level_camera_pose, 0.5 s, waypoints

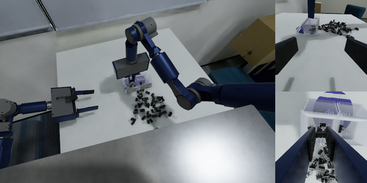R -37 568 422, -6 99 15, 93 0 37, 17. L -219 570 302, 87 35 34, 36 0 -93, 86. Base. Head -14 58. Camera 655, 0 85 52, 100 0 0
R491642356494599515593500537017 L445642326587535534536500407086 B500500500 E500500

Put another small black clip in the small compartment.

R491646359494598517594500534004 L445642326587536535537500407086 E501498
